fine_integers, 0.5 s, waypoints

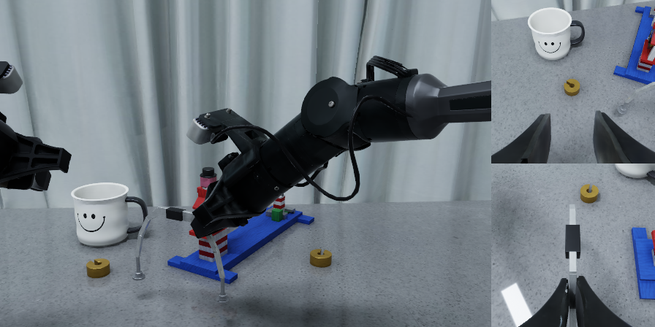R 303 65 133, 37 65 -66, 86 -51 -2, 5. L 280 259 199, 81 -15 -57, -19 -98 -1, 32. Camera -287 31 369, 96 -3 -27, -3 -100 0
30337,6462,13266,-22055,-12505,-9772,456,27967,25942,19915,27044,-2604,14132,3164

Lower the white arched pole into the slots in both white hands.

37241,3247,22266,-21319,-12918,-10854,0,27951,25947,20021,26961,-2580,14102,3168
